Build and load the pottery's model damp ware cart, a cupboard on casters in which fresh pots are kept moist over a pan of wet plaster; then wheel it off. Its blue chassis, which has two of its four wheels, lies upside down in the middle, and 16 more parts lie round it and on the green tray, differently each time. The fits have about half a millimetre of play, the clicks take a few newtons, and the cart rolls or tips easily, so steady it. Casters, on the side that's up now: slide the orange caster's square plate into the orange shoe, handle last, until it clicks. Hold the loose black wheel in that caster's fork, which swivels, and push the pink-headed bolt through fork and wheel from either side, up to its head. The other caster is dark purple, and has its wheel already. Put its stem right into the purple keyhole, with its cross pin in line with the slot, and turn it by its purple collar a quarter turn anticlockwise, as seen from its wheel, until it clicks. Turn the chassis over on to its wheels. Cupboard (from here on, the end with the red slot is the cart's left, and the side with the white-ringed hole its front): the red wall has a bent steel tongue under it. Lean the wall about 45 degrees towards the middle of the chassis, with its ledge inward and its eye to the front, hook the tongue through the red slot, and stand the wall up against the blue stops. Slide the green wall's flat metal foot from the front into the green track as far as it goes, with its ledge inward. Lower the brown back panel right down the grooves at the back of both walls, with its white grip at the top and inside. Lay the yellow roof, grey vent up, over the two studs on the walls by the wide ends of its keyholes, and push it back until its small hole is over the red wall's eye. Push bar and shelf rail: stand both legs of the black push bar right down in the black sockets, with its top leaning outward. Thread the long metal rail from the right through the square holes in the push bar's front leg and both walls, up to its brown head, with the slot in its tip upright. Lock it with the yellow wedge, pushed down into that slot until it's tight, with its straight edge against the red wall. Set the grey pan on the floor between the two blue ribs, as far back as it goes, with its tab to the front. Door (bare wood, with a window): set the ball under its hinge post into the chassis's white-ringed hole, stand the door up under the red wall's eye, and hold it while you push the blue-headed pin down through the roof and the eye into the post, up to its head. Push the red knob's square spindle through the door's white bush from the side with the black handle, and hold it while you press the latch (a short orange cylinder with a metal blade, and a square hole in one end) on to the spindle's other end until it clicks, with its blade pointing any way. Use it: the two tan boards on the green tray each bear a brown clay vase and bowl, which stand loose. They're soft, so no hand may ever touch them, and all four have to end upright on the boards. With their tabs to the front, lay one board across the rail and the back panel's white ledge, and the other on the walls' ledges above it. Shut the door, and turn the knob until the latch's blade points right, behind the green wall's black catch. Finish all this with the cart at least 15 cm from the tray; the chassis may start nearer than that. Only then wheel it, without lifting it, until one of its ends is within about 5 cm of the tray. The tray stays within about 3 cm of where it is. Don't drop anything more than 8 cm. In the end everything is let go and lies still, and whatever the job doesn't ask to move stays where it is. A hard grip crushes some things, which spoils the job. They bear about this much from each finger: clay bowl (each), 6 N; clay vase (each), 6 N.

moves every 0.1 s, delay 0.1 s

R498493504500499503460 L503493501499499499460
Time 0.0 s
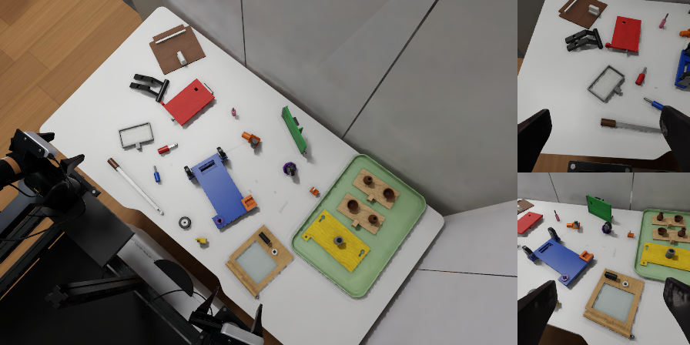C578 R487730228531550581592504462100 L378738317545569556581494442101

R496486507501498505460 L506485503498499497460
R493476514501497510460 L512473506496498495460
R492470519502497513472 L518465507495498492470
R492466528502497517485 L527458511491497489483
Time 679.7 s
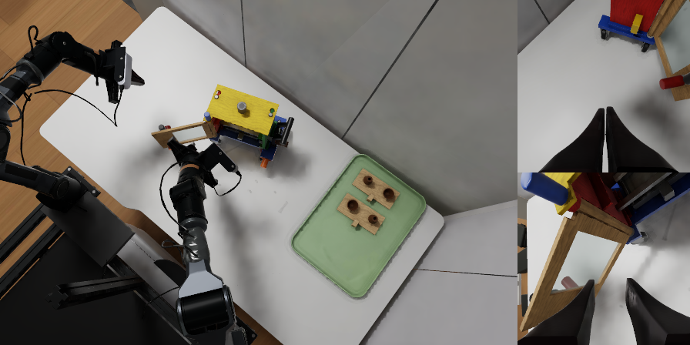C578 R457753321493576565562554443029 L419744364557582502503500400003

R538499498504501494500
R544500497504501493500
R534499499503501495500
R533499497503501494500
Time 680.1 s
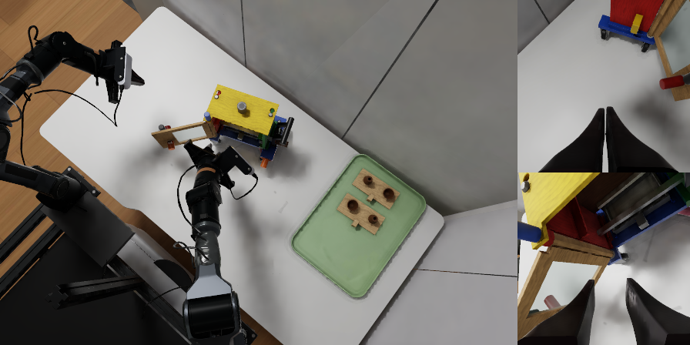C578 R470754320499574567565552444029 L419744364557582502503500400003

R536500495503500493500
R542501492504500492500
R533500495503500494500
R532501493503500494500
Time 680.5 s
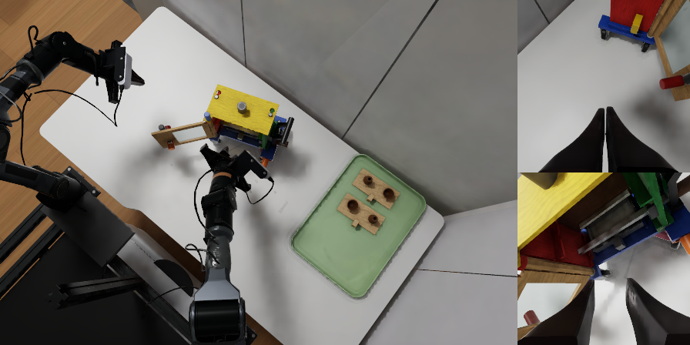C578 R481755318504572569568549445029 L419744364557582502503500400003

R535501491503500493500
R541502488503499492500
R532501491502500494500
R531502489502500494500
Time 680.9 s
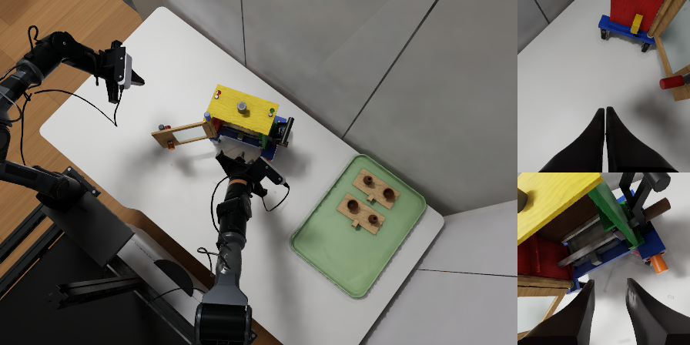C578 R492756315509570571571545446029 L419744364557582502503500400003

R532504487502500494500
R538506484502499493500
R529504488501499494500
R528504487501498494500
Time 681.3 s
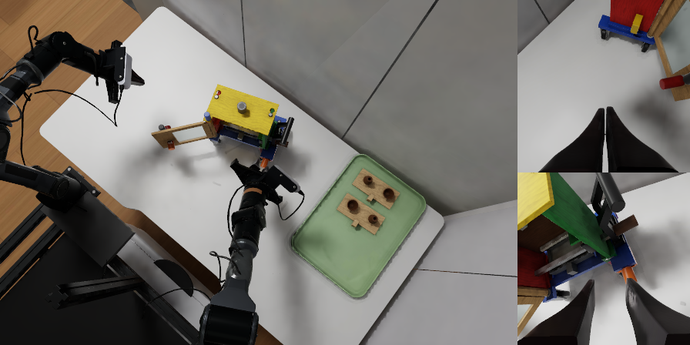C578 R502759311513568572573542447029 L419744364557582502503500400003

R531506484501498493500
R536509480501498492500
R528506485501499494500
R526507485501498494500
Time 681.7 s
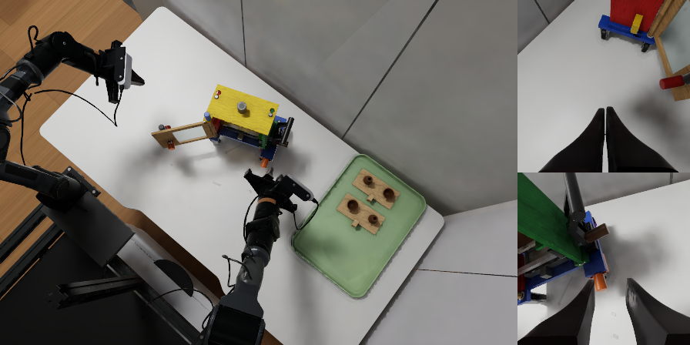C578 R511762305516567572577537448029 L419744364557582502503500400003

R529508483502498494500
R534512479502498493500
R525509484501498495500
R524512483500498495500
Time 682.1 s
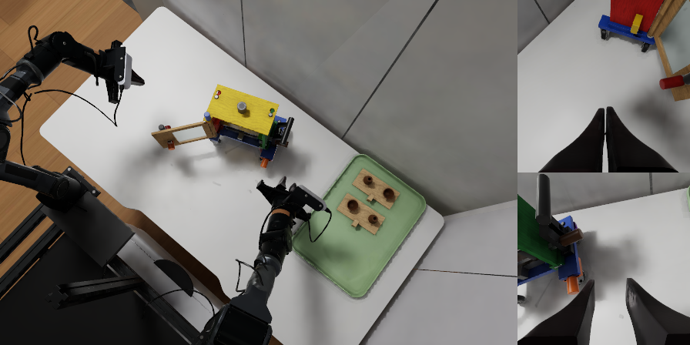C578 R520765300519565574580534450029 L419744364557582502503500400003

R527515481500498494500
R532519477501498493500
R524515483500499495500
R524513483501500494500
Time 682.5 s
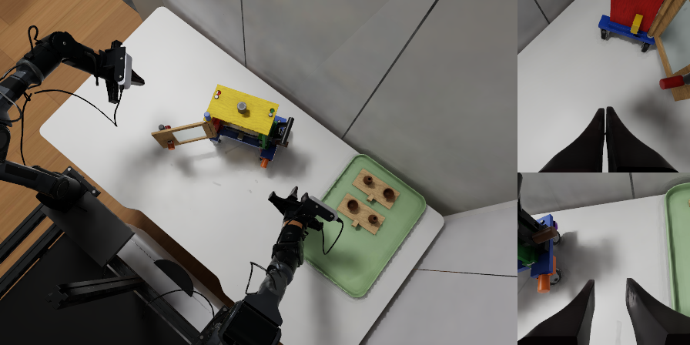C578 R527768294520563575583530452029 L419744364557582502503500400003

R527514481502500493500
R533517477502500492500
R526513482501502495500
R526512482502503494500
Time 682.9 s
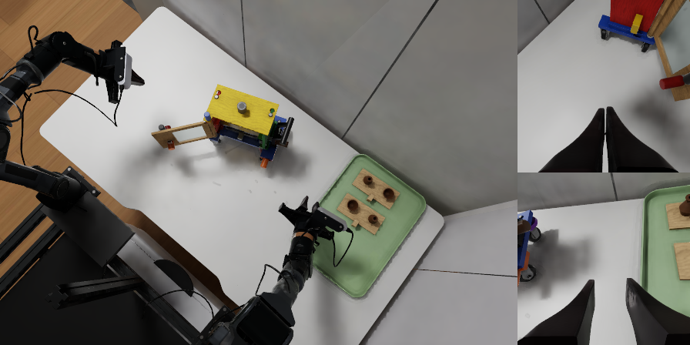C578 R535773288523561576585525454029 L419744364557582502503500400003

R528513479502503492500
R534515475502504490500
R527511481501504493500
R526510479501504493500
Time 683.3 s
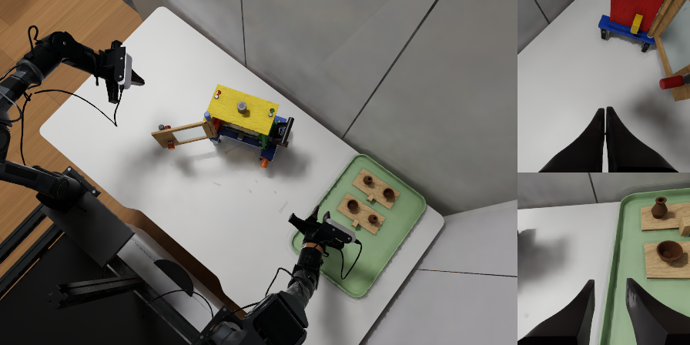C578 R544777281530557577586518453029 L419744364557582502503500400003

R528511475502505492500
R532512472502506490500
R532512471501507490500
R528511474500507491500
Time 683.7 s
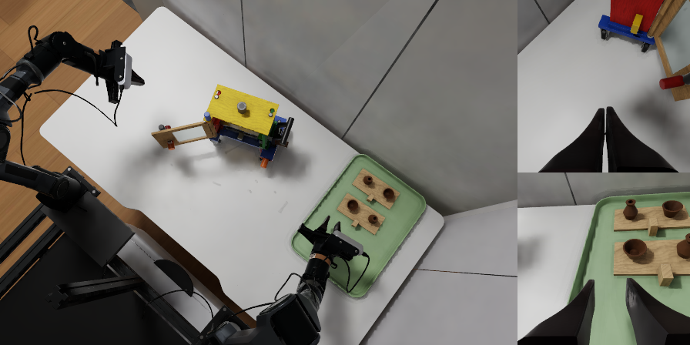C578 R552781274538552576586511450029 L419744364557582502503500400003

R524509477500506492500
R518507482500505494500
R516507486500504495500
R515507489500504496500
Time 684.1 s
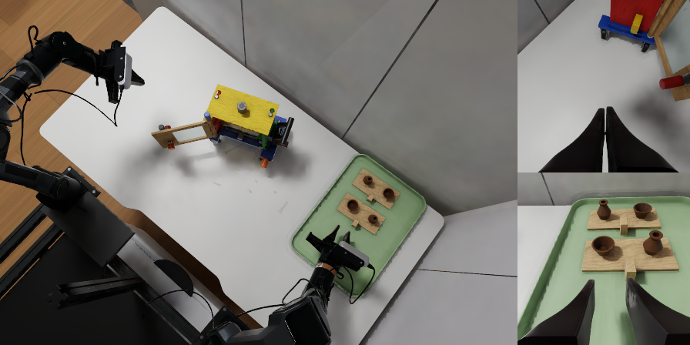C578 R559783268545549575584505446029 L419744364557582502503500400003

R514507491499504496500
R515505493500504496500
R514502494500504497500
R513502498500503498500
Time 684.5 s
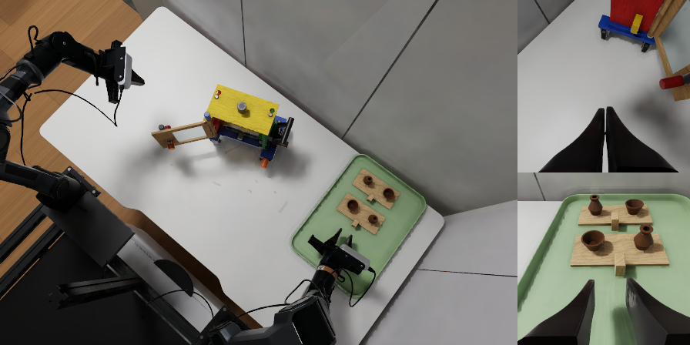C578 R561786267548548574583502445029 L419744364557582502503500400003

R512502501500502498500
R512503503
R509503502
R508502500
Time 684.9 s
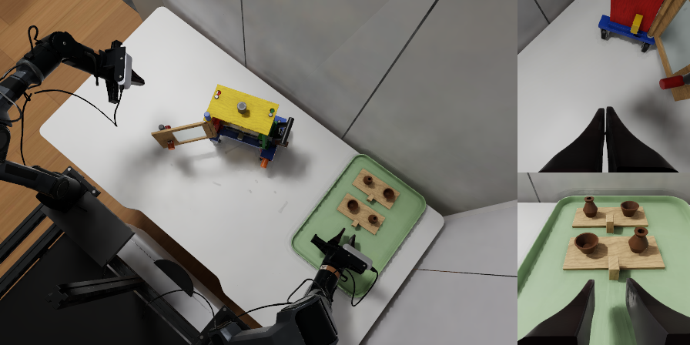C578 R563786267549547574583501444029 L419744364557582502503500400003

R506502499
R505501499
R505501499
R505501499
R505501499
R505501498
R505501498
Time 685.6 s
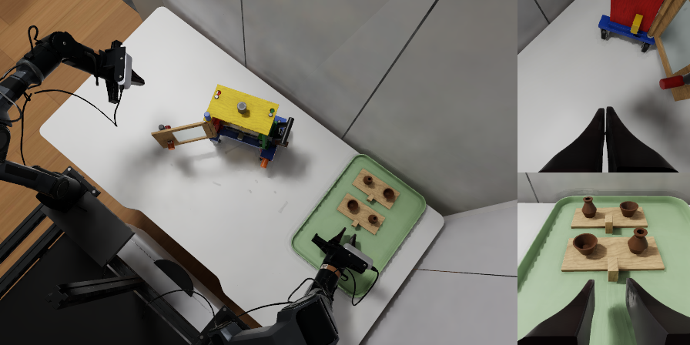C578 R564787267549547573583501444029 L419744364557582502503500400003

R504501499
R504501499
R504501499
R504501499
R503501499
R503501499
R502501499
R502501499
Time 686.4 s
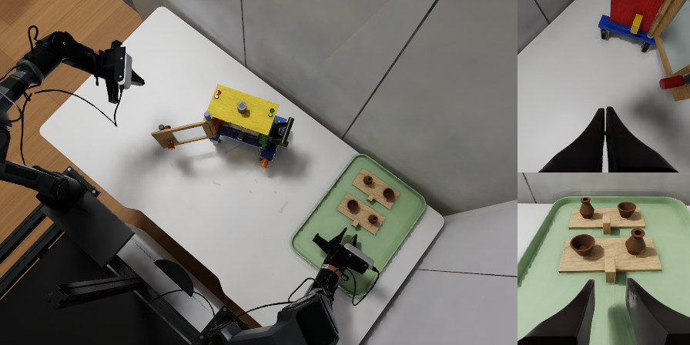C578 R564787267550547573582501443029 L420744364557582502503500400003

R502501499
R502501499
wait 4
R504503503
R507506508
R509507512
R508508513
R505505509
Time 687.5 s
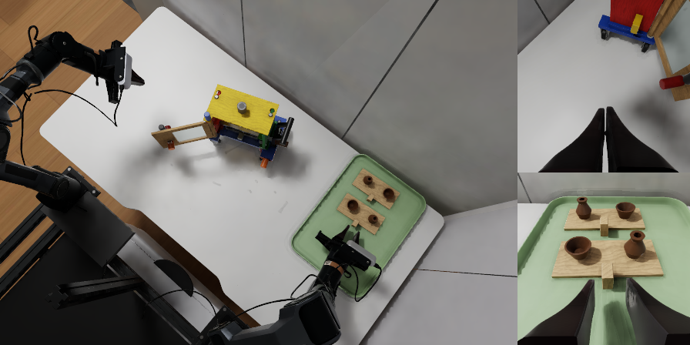C578 R567788270550547573582500443029 L420744364557582502503500400003

R505505508
R504504507
R505505508
R504504506
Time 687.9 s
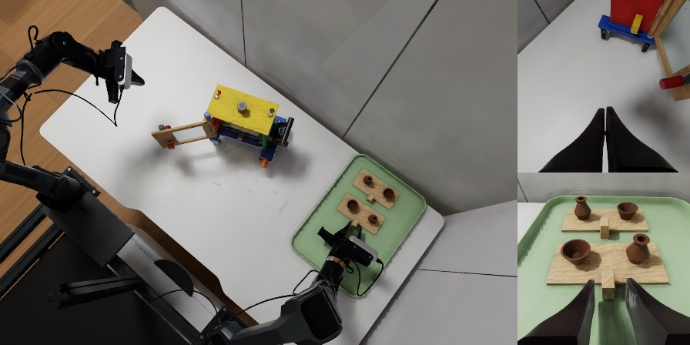C578 R569790272550547573582499443029 L420744364557582502503500400003

R503504506
R503504506
R503504506
R502502504
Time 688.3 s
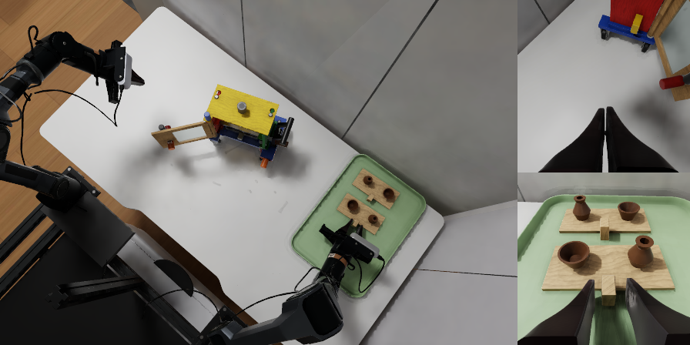C578 R570791274550547573582499443029 L420744364557582502503500400003

R501501502
R500500501501501501471
R500500501501501501471
R499500501500501501485
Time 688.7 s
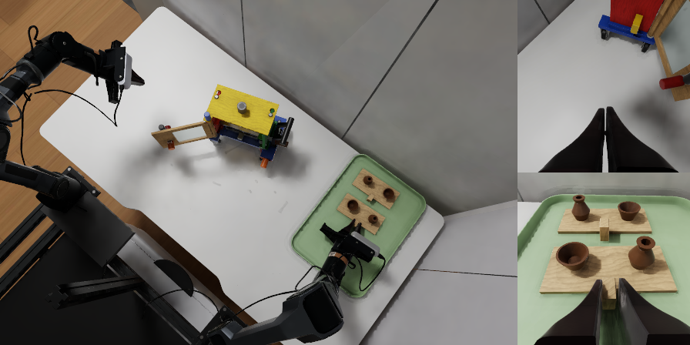C578 R571792275551547572582499443013 L420744364557582502503500400003

R499500501500501501489
R499500500500501501489
R499500500500500501489
hold
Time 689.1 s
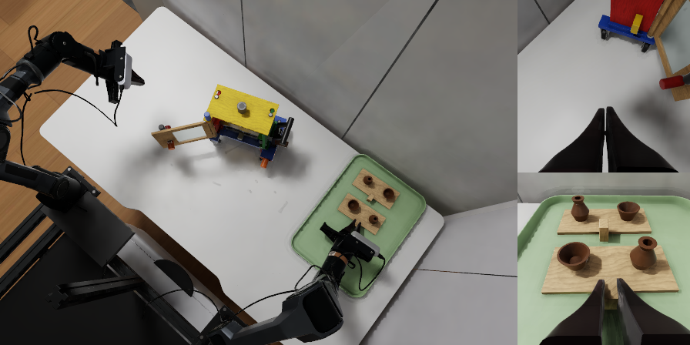C578 R571792275551547572582499442011 L420744364557582502503500400003

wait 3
R499494499
R499487499
R496480498
R493473499
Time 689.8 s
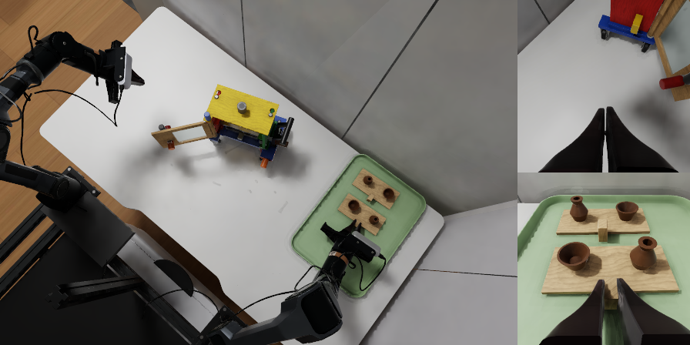C578 R571791275551548571581500442012 L420744364557582502503500400003

R492473499
R492476500
R493484501
R494491502
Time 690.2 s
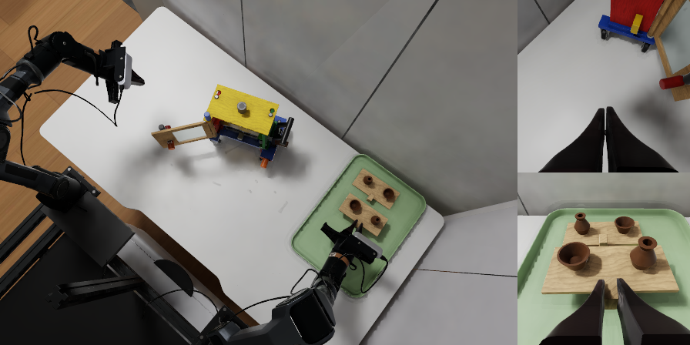C578 R570783274551548571581500441012 L420744364557582502503500400003

R495495502
R496496502
R497495502
R497495502
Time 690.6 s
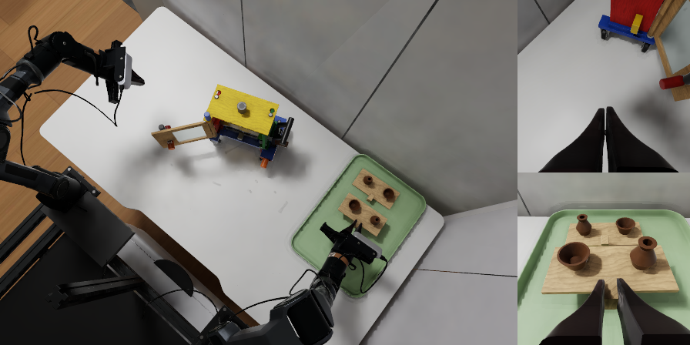C578 R569783274551548571581500441012 L420744364557582502503500400003

R497496502
R498497502
R498497502
R498497502
R498497502
R498497502
R498497501
R498497501
R499497501
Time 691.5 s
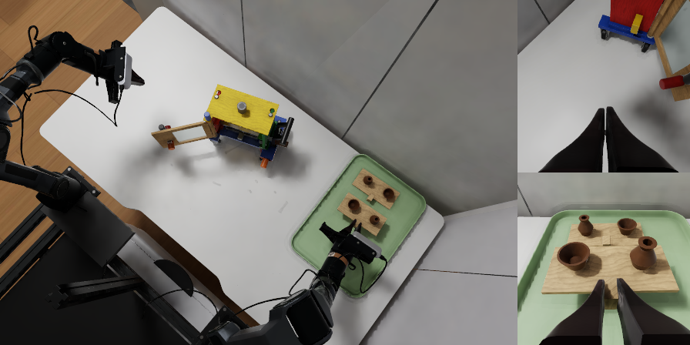C578 R569782274551548571581500442012 L420744364557582502503500400003

R499497502
R499497501
R499497502
R500496502
R500496501
R500496501
R500497501
R500497501
R500497501
R500497501
R493495504
R487492507
R477488511501498499490
R473486513501498499490
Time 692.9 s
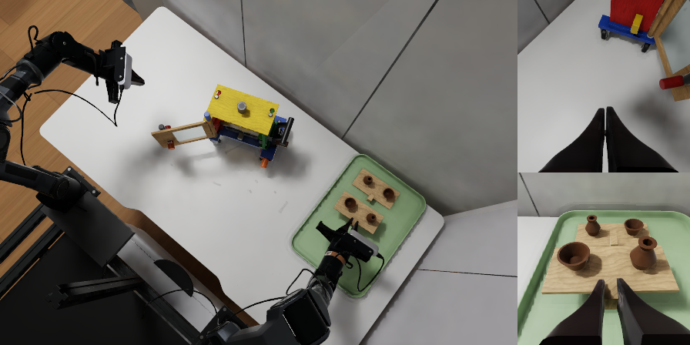C578 R565781275549548572582501443012 L420744364557582502503500400003

R468484515501497499490
R465484516
R474488512500498499490
R473490510
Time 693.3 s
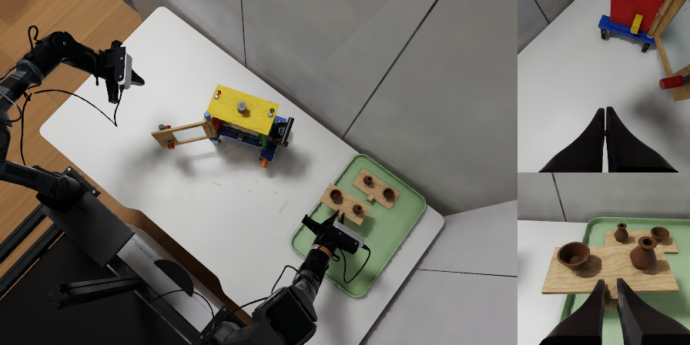C578 R556777280547547574584501446012 L420744364557582502503500400003

R469491510499498500490
R474493507
R471494508499498500490
R468494508
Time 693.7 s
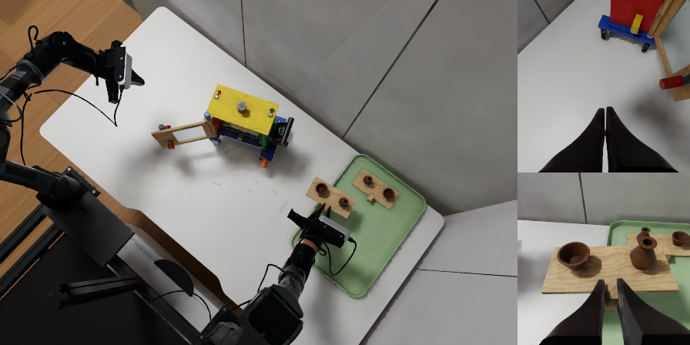C578 R545773285545547576586501449012 L420744364557582502503500400003

R472496506499499500490
R471496506499499500490
R467496506499498500490
R472497505
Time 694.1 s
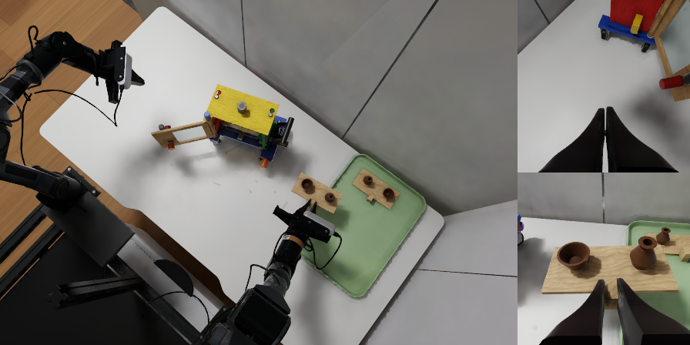C578 R534771287542547577588501452012 L420744364557582502503500400003

R470498505499499500490
R467498505500499500490
R472499504
R470499504500499499490
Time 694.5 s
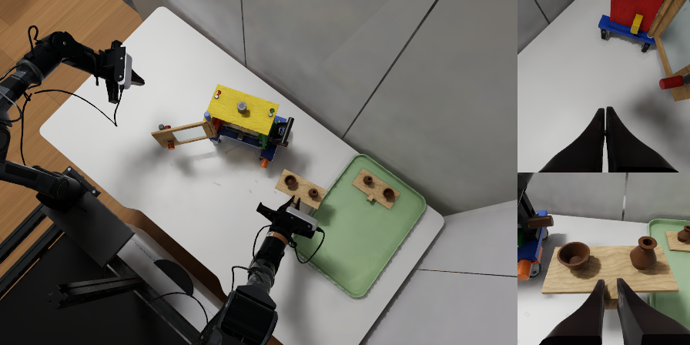C578 R524770290540548578589501454012 L420744364557582502503500400003

R467497505500498499490
R472496505
R471496505501499499490
R467497505501499499490
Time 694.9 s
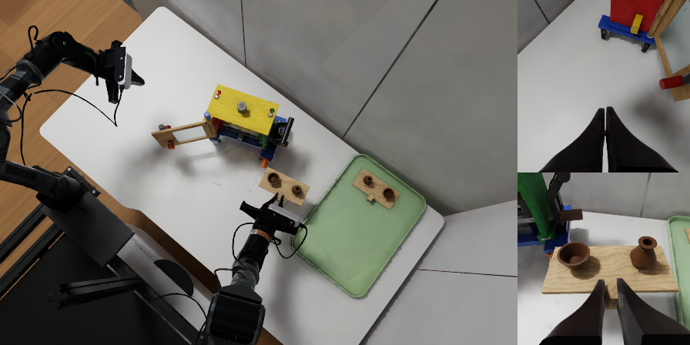C578 R512769292537548579590501457012 L420744364557582502503500400003

R472498504
R471498505500499499490
R468498506500498499490
R472498506
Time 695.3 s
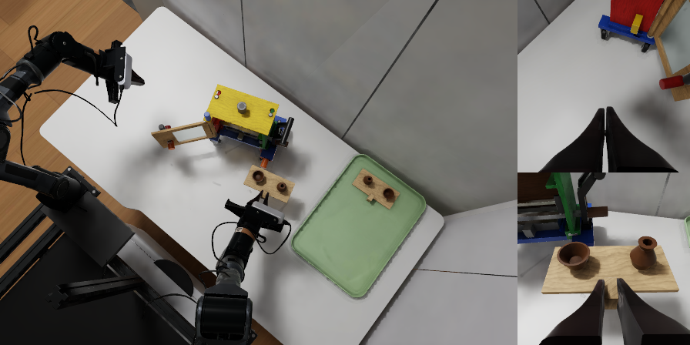C578 R501769293535548580592501460012 L420744364557582502503500400003

R471497509501499499490
R468496511501499499490
R473497510
R471499511500499499490
